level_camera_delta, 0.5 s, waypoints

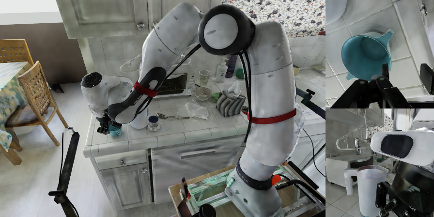R -263 606 593, -8 95 29, -21 26 -94, 41. Camera 925, 0 63 78, 100 0 0

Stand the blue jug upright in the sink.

R492502511500499500501
